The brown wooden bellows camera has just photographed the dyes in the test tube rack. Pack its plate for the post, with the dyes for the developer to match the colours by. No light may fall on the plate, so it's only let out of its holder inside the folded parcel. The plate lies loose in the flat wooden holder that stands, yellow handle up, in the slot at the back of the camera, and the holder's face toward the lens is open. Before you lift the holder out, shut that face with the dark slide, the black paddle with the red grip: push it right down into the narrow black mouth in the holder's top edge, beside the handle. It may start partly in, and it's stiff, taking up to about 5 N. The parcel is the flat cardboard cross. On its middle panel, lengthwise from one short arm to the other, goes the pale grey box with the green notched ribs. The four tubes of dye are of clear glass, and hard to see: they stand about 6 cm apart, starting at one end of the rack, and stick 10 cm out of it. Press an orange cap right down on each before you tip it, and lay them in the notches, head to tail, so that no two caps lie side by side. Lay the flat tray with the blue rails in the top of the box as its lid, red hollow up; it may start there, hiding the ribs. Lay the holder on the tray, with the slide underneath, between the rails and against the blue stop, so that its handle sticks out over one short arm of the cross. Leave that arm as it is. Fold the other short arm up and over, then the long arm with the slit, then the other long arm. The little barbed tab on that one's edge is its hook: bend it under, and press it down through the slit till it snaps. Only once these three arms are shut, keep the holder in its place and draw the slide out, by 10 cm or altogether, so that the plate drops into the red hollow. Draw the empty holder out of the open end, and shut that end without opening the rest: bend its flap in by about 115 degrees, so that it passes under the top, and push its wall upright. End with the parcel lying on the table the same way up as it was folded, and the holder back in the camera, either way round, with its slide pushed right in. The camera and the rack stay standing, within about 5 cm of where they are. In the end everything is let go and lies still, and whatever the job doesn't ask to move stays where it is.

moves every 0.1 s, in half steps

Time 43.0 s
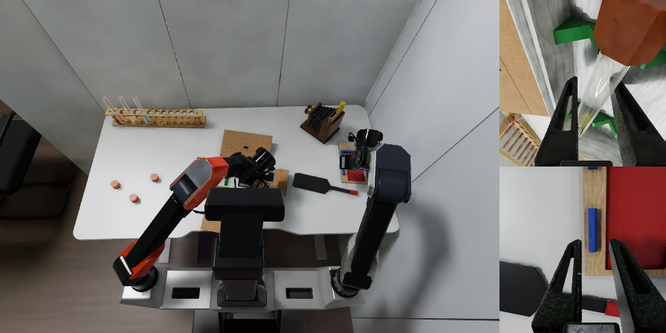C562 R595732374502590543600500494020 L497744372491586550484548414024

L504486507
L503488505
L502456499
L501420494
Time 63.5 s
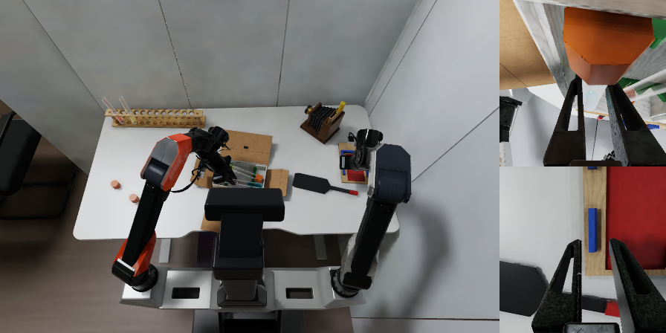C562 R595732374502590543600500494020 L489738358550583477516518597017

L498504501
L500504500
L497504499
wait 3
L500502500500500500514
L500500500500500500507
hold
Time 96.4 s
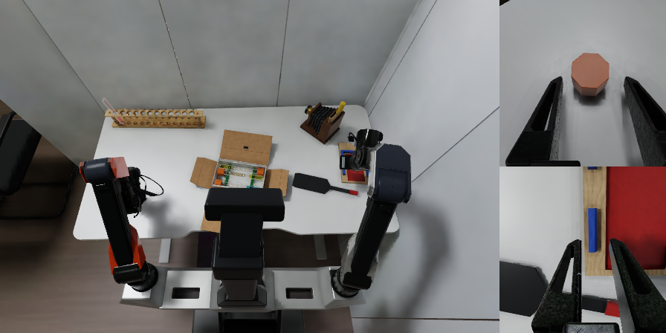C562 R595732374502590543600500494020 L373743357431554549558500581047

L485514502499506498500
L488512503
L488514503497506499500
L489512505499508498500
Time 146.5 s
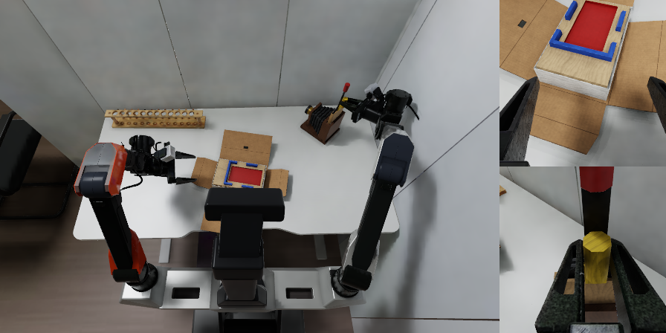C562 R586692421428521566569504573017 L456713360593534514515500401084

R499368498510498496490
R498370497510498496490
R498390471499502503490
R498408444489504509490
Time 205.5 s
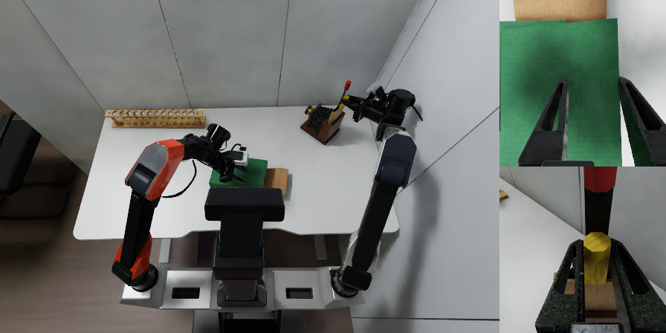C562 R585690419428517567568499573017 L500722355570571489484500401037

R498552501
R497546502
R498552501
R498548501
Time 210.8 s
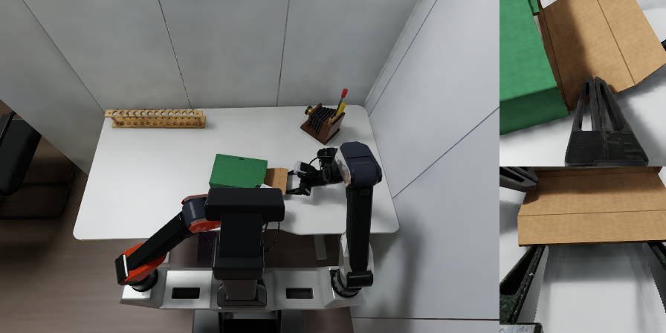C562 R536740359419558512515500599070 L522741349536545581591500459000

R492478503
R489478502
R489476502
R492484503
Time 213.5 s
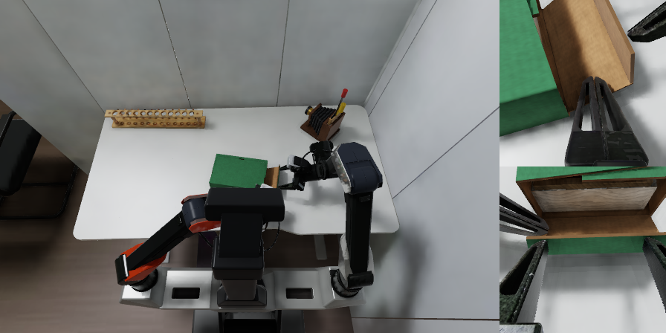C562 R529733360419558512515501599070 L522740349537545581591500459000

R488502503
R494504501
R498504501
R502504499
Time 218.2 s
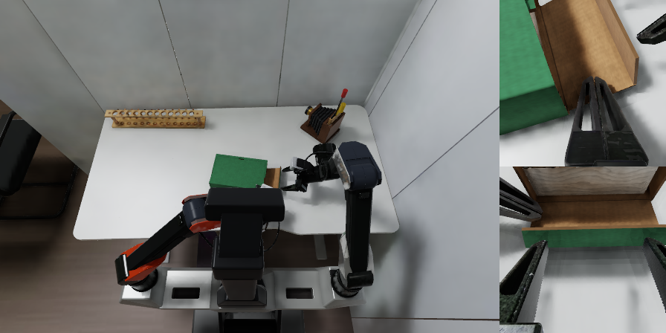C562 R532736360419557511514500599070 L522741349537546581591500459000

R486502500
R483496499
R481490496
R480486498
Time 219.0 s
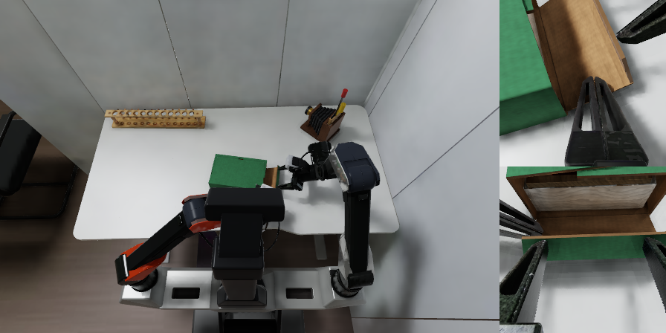C562 R528735361419557512515500599070 L522741349536546581591501459000

R480504498
R480506498
R482506497
R486504497
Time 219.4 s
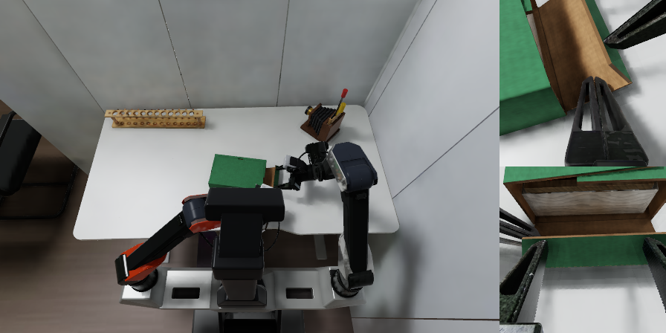C562 R526735361419557512515499599070 L522741349536546581591501459000

R490502495
R490502495
R490502495
R490502495
R492502495
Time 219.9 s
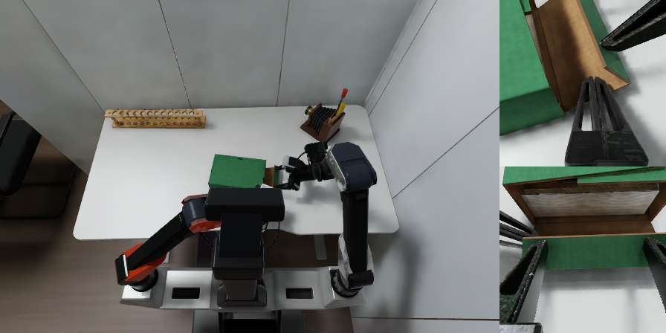C562 R526735361419557512514499599070 L522741349536546581591500459000

R495502496
R498500497
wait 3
R494504499
R492508498
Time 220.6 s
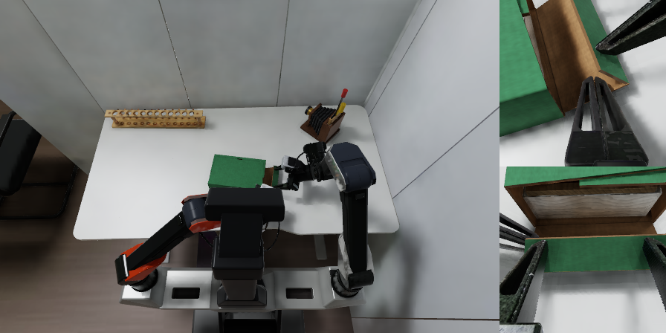C562 R524735361419557512513499599070 L522741349537546581591500459000

R496508500
R499504503
hold
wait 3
R519500500502500511500 L487480475
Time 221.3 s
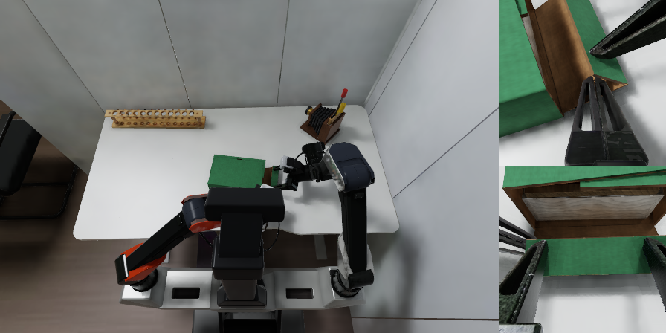C562 R523736361417555511512499599070 L522741349536546581591500459000

R536496497502500522500 L475462449
R550510501503502531500 L471428461489496505500
R550520509506504539500 L473400491478494507500
R535542507502504522500 L453402546479492504500
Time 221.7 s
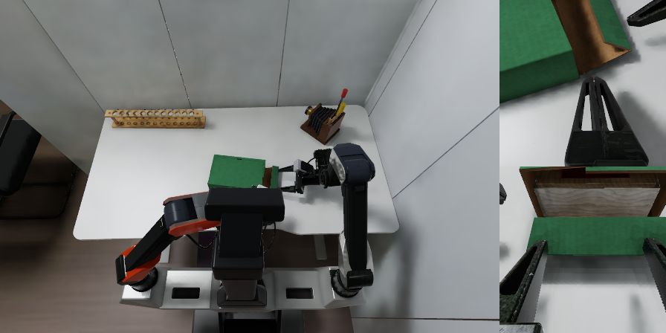C562 R529738360407535509510500600070 L515732343531558575591503459000

R521556503500504504500 L432424583482490502500
R509528504 L402464604483486506500
R508506505 L394490602481488507500
R507496507 L414502585486490504500
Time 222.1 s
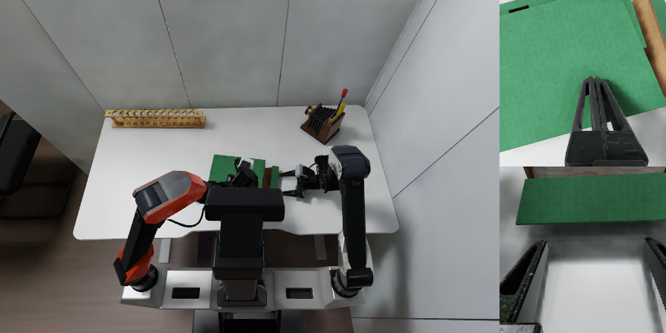C562 R531744359406534509510502599070 L500727359525569567593501464000

R507494507 L434508568491490501500
R507494507 L466522536496494500500
R507494507 L485532514
R506494506 L497526502
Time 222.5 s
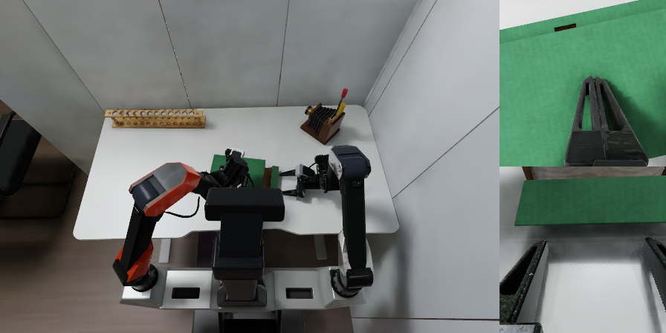C562 R531744360406534510511500599070 L494729366524570568594499467000

R505496504 L496518498
R504498502 L494516494
L494516494
L494516494
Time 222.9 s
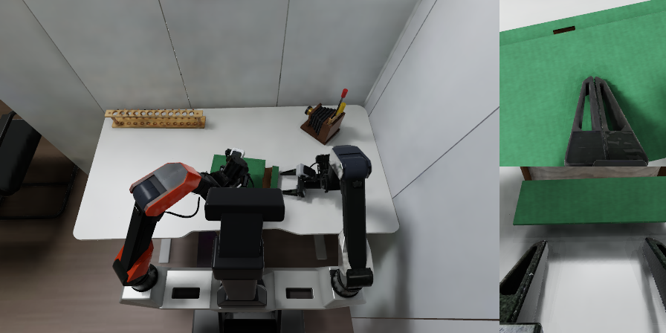C562 R531743360406534510511500599070 L495729367525569568594499467000

L494516494
L494514494
L494516494
R486500504 L494516494
R471500506 L494514494
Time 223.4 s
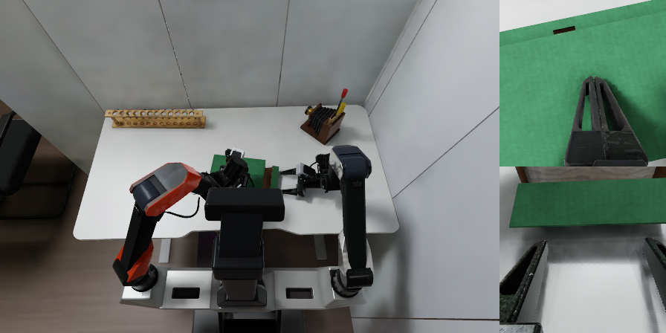C562 R530743361407534512512500599070 L495729367525569568594499467000

R464488503 L494514494
R466476498 L494516494
R468466501 L494516494
R463460505 L496514493
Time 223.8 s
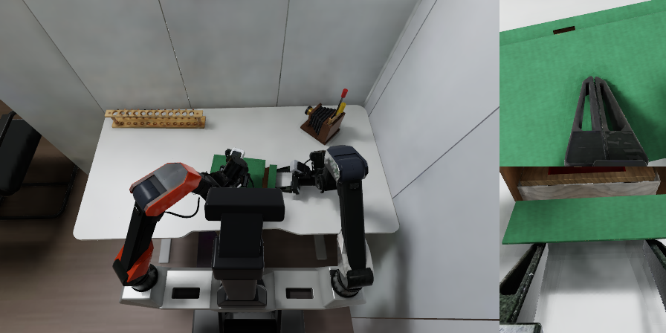C562 R525739362407535512513501599070 L495729367525569568594499467000

R462470503 L496514493
R465478501 L494516494
R471484499 L494516494
R476488499 L494514494
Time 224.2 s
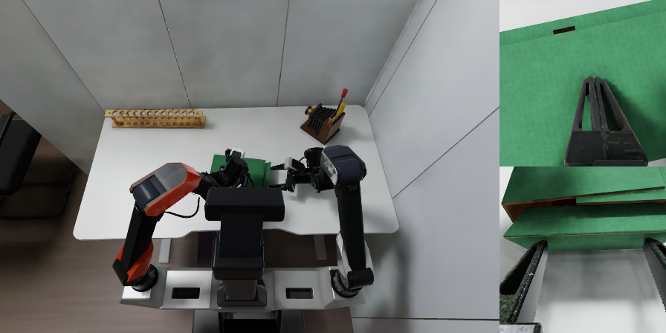C562 R520736362407535512513501599070 L495729367525569568594499467000

R477490500 L494516494
R477492500 L494514494
R477492500 L494516494
R477494500 L494516494
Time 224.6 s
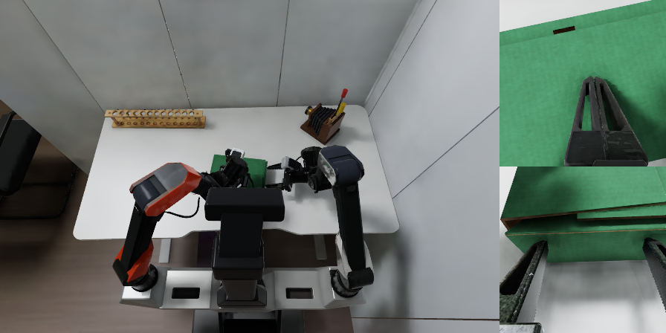C562 R517735363407535512513501599070 L495729367525569568594499467000

R479494501 L494516494
R484494501 L494516494
R488496500 L494516494
R490496499 L494514494
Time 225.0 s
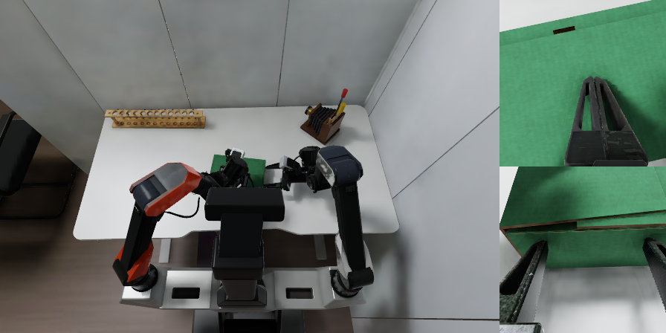C562 R516735363407535512513501599070 L495729367525569568594499467000

R490496499 L494514494
R490496499 L494516494
R490496499 L494516494
R494498499 L494514494
R494498499 L494514494
R494498499 L494514494
R496498498 L495514496
L497514495
L496514493
R526480496 L495476489498500501514
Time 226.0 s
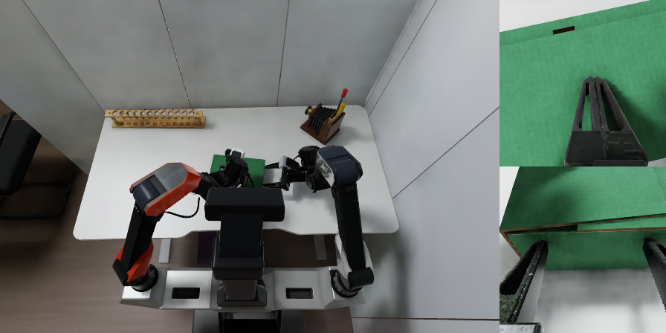C562 R516734362407534510511500599070 L494729366524569568595499467001

R552464493 L494436483500500500507
R581436501499506498513 L487396461502500499540
R597424508498510497513 L489364448507500493540
R586420505499510498519 L491354449511500488540
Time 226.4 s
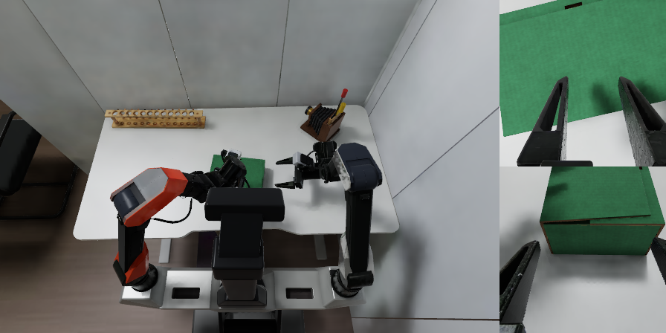C562 R527722360406534508509499600085 L489717357520574565594503467044

R575426507497510499513 L491364449510500489540
R548460505496506498507 L496410472508500490540
R527488509496506498500 L505446492508500490528
R514506503496506498500 L502474503506498494512
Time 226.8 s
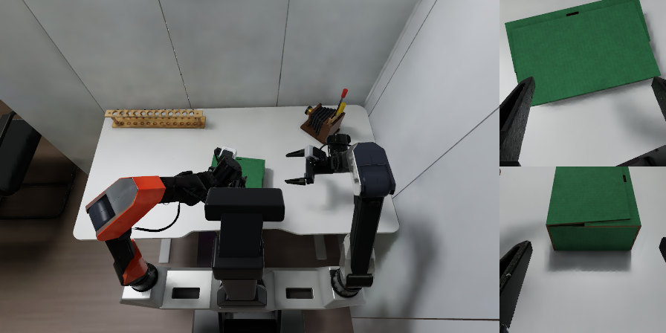C562 R534714360406533510510498600094 L489705351523571566594501467092

R513508501496506498500 L503482505504498495500
R513506501 L503482505504500495500
R513506501 L502484503504500495500
R510506501 L502488503
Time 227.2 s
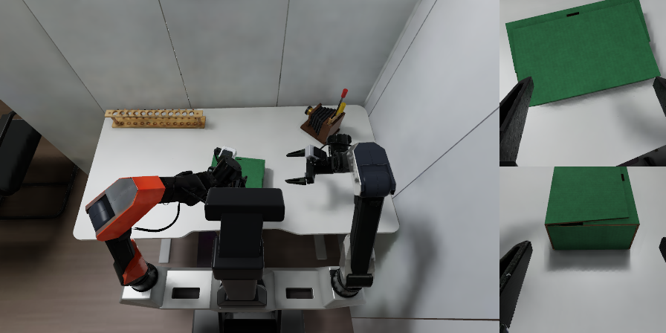C562 R534714361406534510511499599094 L489704351523571567594500467093

R507504500 L502490503
R504502500 L501494502
hold
hold
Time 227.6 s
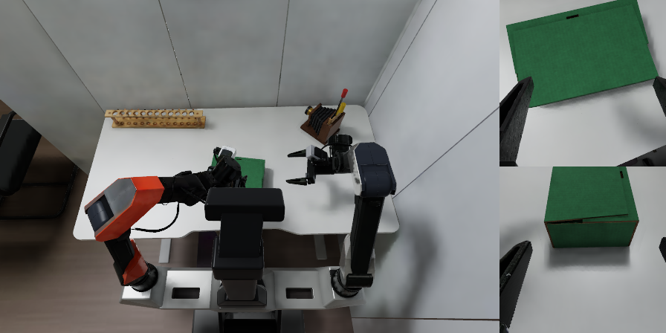C562 R535714361407534511512500599094 L489704352524570567594500467093

hold
hold
hold
hold
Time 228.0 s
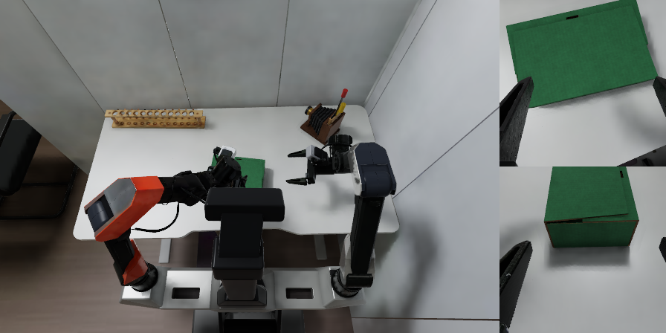C562 R535714361407534511512500599094 L489703352524570567594500467093

hold
hold
hold
hold
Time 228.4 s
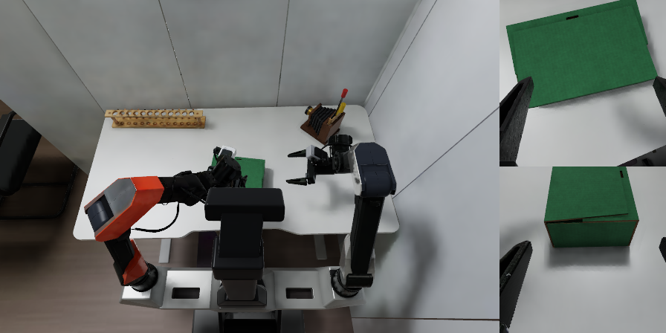C562 R535714361407534511512500599094 L489703352524570567594500467093

hold
hold
hold
hold
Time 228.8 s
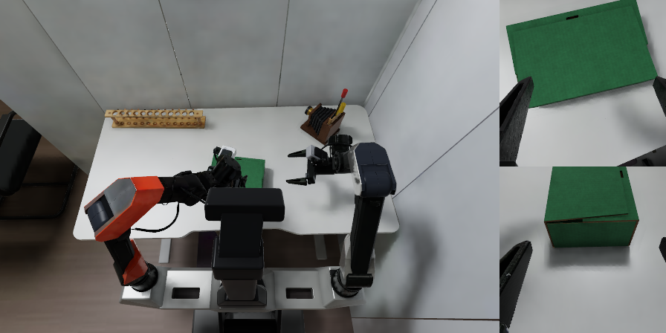C562 R535714361407534511512500599094 L489703352524570567594500467093

done
